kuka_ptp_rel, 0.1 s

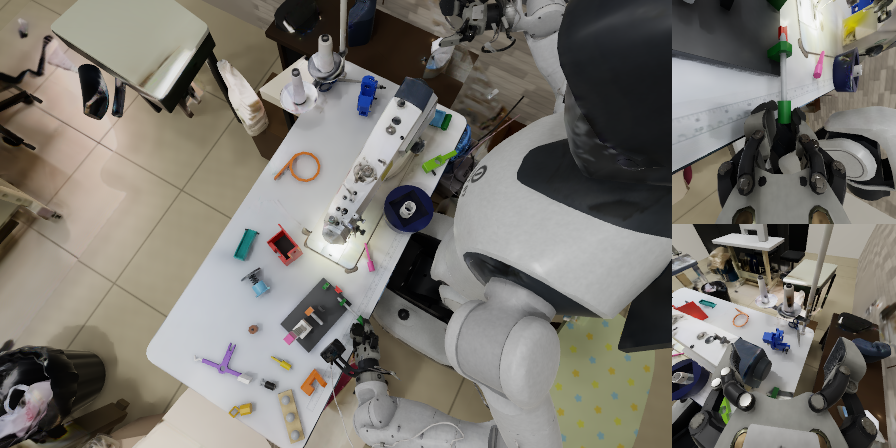R joints -111 -61 146 -119 -17 -44 53, 357 -432 337, 88 41 -25, 42 -91 -1, 120. L joints 133 -67 -114 -95 13 -51 -52, 139 319 35, 47 -70 -54, -16 -67 72, 18. Camera 237 308 1017, 12 -21 -97, -87 -50 0

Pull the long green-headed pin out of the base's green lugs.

L: PTP_REL {A1 0.46, A2 -0.05, A3 -0.19, A4 -0.02, A5 -0.02, A6 -0.36, A7 0.04}
L: GRIP(0.0)
